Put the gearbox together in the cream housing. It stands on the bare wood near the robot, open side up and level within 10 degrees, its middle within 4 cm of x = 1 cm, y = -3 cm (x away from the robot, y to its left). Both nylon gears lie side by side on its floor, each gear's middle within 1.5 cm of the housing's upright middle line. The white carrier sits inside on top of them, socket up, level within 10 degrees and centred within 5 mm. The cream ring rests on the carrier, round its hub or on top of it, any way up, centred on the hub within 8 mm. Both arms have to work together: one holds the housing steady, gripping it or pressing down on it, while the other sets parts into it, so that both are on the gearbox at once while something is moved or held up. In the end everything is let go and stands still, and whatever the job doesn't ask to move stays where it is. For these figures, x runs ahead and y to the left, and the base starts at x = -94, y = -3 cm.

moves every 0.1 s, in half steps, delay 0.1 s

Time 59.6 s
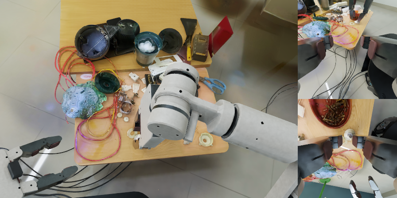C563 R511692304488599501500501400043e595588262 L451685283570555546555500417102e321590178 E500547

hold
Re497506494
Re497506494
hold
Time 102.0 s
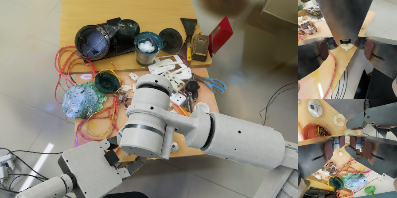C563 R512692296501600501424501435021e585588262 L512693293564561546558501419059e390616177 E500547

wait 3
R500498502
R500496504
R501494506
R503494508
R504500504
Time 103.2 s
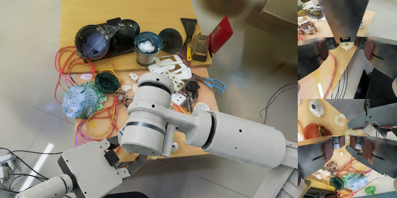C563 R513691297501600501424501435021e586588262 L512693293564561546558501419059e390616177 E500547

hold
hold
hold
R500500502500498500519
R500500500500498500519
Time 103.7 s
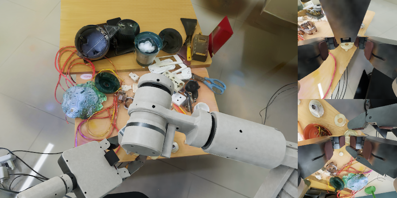C563 R513691297501600501424501435035e586588262 L512693293564561546558501419059e390616177 E500547

R502500500500500500506
hold
R500494500
R500488500500500500506
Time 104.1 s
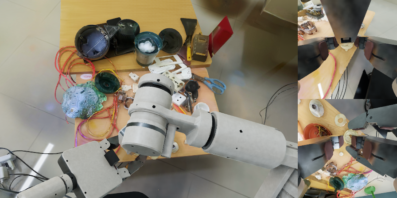C563 R513691297501600501424501435042e586588262 L512693293564561546558501419059e390616177 E500547

R504470504
R509456507
R503456528500500502505
R495462546
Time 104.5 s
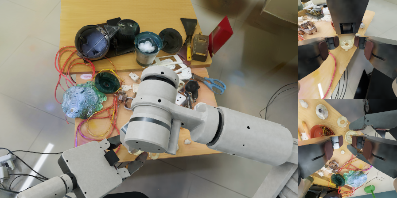C563 R514684298501600500424501435041e585585264 L512693293564561546558501419059e390616177 E500547

R482476562500504500500
R471488571500508500500
R465504563502524500505e437482508
R463518550502538500500e434490495
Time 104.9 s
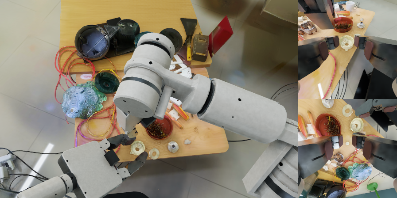C563 R510681313500600502418501442040e577580268 L512693293564561546558501419059e390616177 E500547

R456530534498550500500
R459536530500558500505
R474530517500544500500
R492526503500526500500
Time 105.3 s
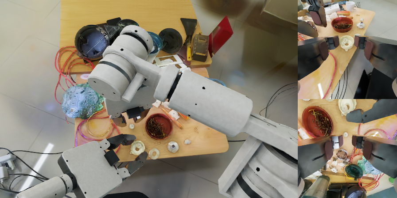C563 R502689318501600501403501475040e566579267 L512693293564561546558501419059e390616177 E500547

R503520494500512500505
R509516489
R509510491
R509510493500500500506
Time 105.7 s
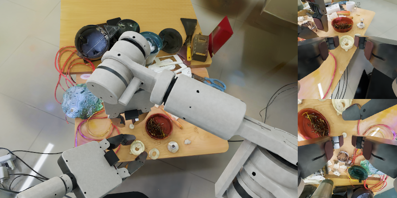C563 R503691318501600501402501481044e566580266 L512693293564561546558501419059e390616177 E500547

R505506494e515498506
R504504496e513494509
R506502503500500500507
hold
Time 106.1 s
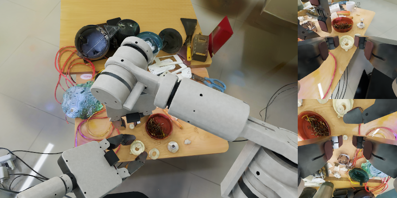C563 R504693316501600501402501481044e568580266 L512693293564561546558501419059e390616177 E500547

hold
R500498500500500500505
hold
hold
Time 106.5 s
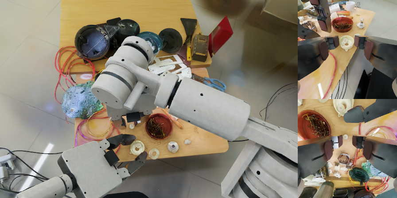C563 R504693317501600501402501481039e568580266 L512693293564561546558501419059e390616177 E500547

hold
hold
hold
hold
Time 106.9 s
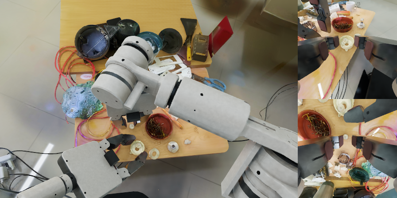C563 R504693317501600501402501481042e568580266 L512693293564561546558501419059e390616177 E500547

hold
hold
hold
hold
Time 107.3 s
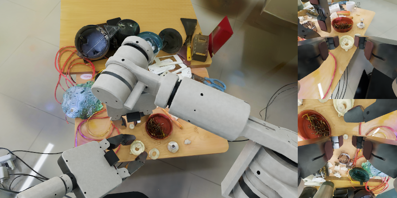C563 R504693317501600501402501481044e568580266 L512693293564561546558501419059e390616177 E500547

hold
hold
R498500500500500500506
hold
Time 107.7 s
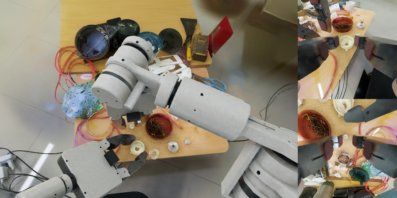C563 R504693317501600501402501481042e568580266 L512693293564561546558501419059e390616177 E500547

hold
R500500500500500500506
hold
hold
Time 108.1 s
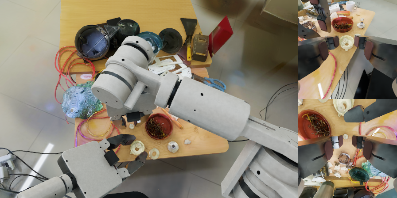C563 R504693317501600501402501481039e568580266 L512693293564561546558501419059e390616177 E500547

R500500500500500500506
hold
hold
R500500500500500500505
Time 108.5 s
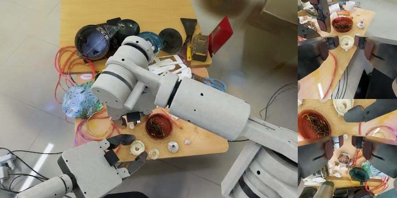C563 R504693317501600501402501481044e568580266 L512693293564561546558501419059e390616177 E500547

hold
hold
hold
hold
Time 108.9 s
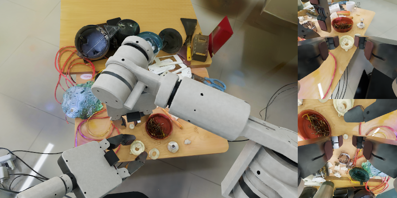C563 R504693317501600501402501481044e568580266 L512693293564561546558501419059e390616177 E500547

hold
hold
hold
hold
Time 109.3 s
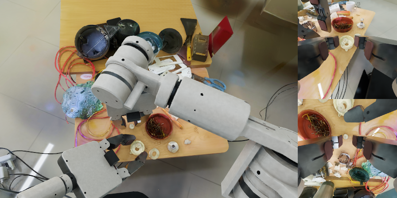C563 R504693317501600501402501481039e568580266 L512693293564561546558501419059e390616177 E500547

hold
R500500500500500500505
hold
hold
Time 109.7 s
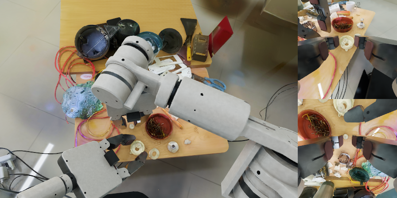C563 R504693317501600501402501481040e568580266 L512693293564561546558501419059e390616177 E500547

R500500500500500500505
hold
hold
R500500500500500500506
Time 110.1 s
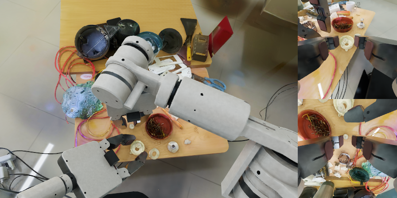C563 R504693317501600501402501481045e568580266 L512693293564561546558501419059e390616177 E500547

hold
hold
R500498500500500500507
hold
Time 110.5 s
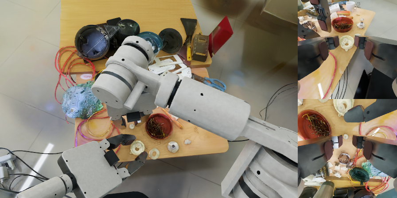C563 R504693317501600501402501481043e568580266 L512693293564561546558501419059e390616177 E500547

hold
R500500500500500500505
hold
hold
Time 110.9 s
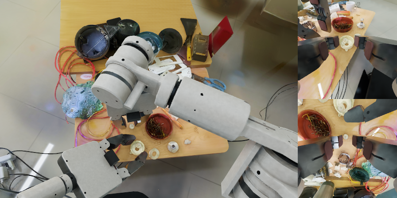C563 R504693317501600501402501481038e568580266 L512693293564561546558501419059e390616177 E500547

R500500500500500500505
hold
hold
R502504498
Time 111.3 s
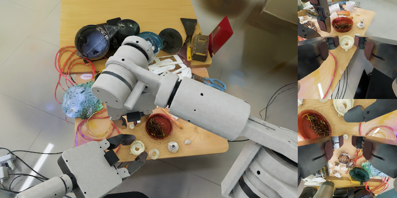C563 R504693317501600501402501481044e568580266 L512693293564561546558501419059e390616177 E500547

R504508498
R507516495
R509520493
R509520493
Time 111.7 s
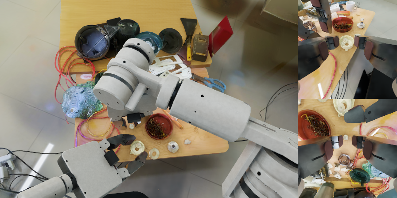C563 R505695316500600501402500481045e569581266 L512693293564561546558501419059e390616177 E500547

R509518495
R504512496500502500492
R504508498500502500493
R502506498500500500508e505492509
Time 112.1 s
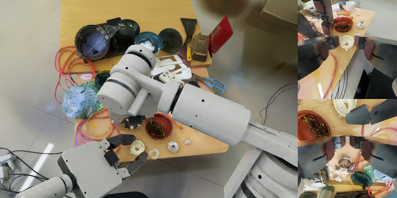C563 R506698315500600501402500482034e570582265 L512693293564561546558501419059e390616177 E500547

R502506500e505490511
R504504502
R502504500
hold
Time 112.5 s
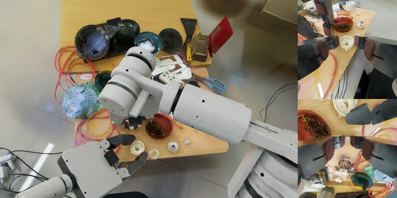C563 R506698315500600501402500482029e571581266 L512693293564561546558501419059e390616177 E500547

R500502500
R500502500500500500491
R500502500500500500491
R502502498
R500500496500500500505
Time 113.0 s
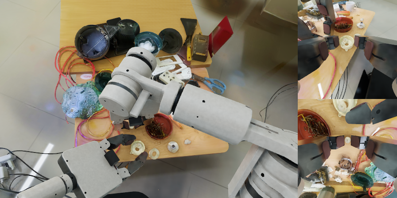C563 R506699316500600501402500482023e571581266 L512693293564561546558501419059e390616177 E500547

hold
hold
hold
hold
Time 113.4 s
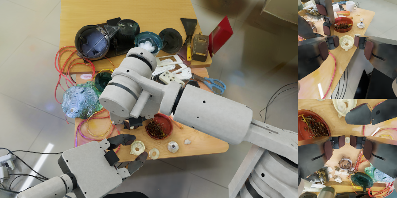C563 R506699315500600501402500482022e571581266 L512693293564561546558501419059e390616177 E500547

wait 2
R502490500
R500478500
R500460502
R500446502
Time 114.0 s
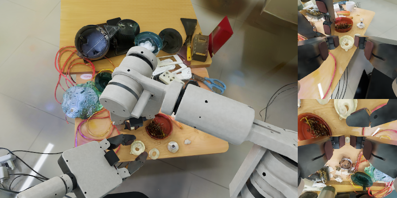C563 R507695315501600501402501482022e573581267 L512693293564561546558501419059e390616177 E500547

R501444494500486500500
R503448486500470500500
R508458477500456500500
R511466469500446500500
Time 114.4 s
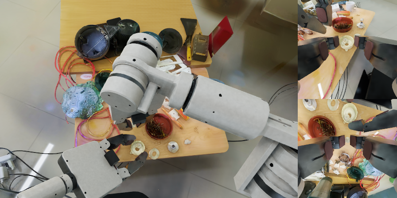C563 R507684312500600501408501462022e576579269 L512693293564561546558501419059e390616177 E500547

R510476457500452500500
R509480451500458500500e521518488
R508492445500474500500e514530477
R503504436500492500500
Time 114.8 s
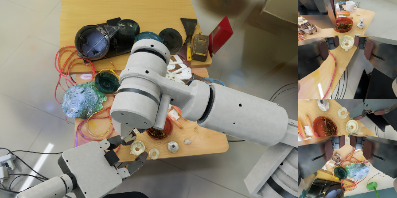C563 R509679302500600501423501436022e582581268 L512693293564561546558501419059e390616177 E500547

R502520446
R500532460
R502538480
R501540494
